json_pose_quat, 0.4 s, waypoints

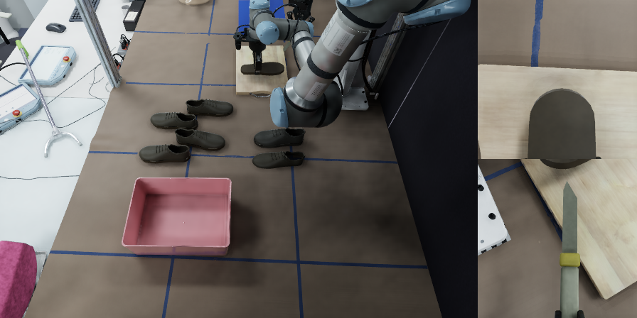R 158 -269 102, 12 23 -97, 88 -47 0, 17. L 348 -49 66, 0 0 -100, 9 -100 0, 63. Camera 382 1123 1031, 2 -57 -82, -100 -3 -1
{"right": {"position": [0.158, -0.269, 0.102], "rotation": [0.067, -0.849, -0.512, -0.110], "gripper": 0.017}, "left": {"position": [0.348, -0.049, 0.066], "rotation": [0.000, -0.999, -0.047, 0.001], "gripper": 0.063}}

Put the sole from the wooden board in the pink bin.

{"right": {"gripper": 0.000}, "left": {"position": [0.444, 0.066, 0.085], "rotation": [0.025, -0.999, -0.030, -0.002], "gripper": 0.023}}
